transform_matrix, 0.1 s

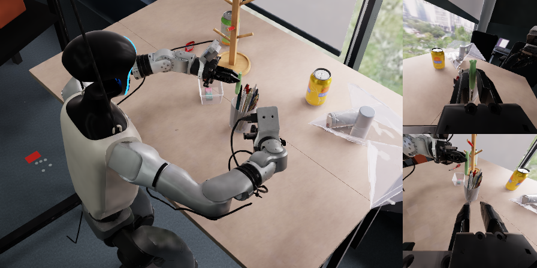R 348 -147 169, 44 80 -40, 87 -49 -1, 18. L 408 17 182, 58 -81 -8, -79 -59 19, 11. Camera -222 -687 1069, 37 52 -77, 81 -58 0
right matrix: 0.205 0.874 0.441 0.348 0.348 -0.486 0.802 -0.147 0.915 -0.011 -0.403 0.169; gripper: 0.018
left matrix: 0.201 -0.786 0.584 0.408 0.054 -0.586 -0.808 0.017 0.978 0.194 -0.076 0.182; gripper: 0.011

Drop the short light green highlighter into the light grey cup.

right matrix: 0.206 0.873 0.442 0.348 0.348 -0.488 0.801 -0.147 0.915 -0.011 -0.404 0.169
left matrix: 0.186 -0.783 0.593 0.411 0.043 -0.596 -0.801 0.015 0.982 0.175 -0.077 0.153; gripper: 0.006
